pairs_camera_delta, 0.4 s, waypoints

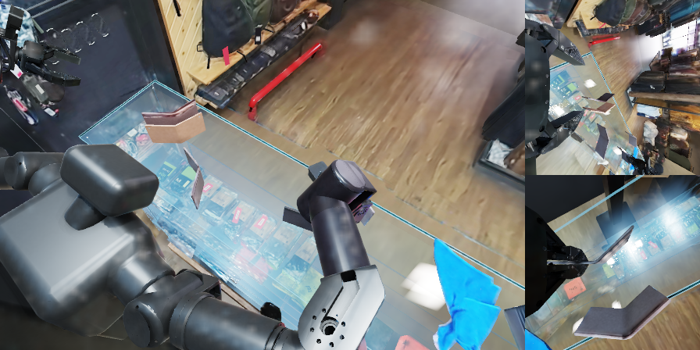R 185 172 856, 0 54 84, 91 -35 23, 5. L -570 -328 960, 76 12 63, 31 79 -52, 103. Camera 890, 0 -54 -84

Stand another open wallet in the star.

R: position x=-36 y=-27 z=-16 rotation rx=-0.1 ry=-3.2 rz=-4.7 grip=-5
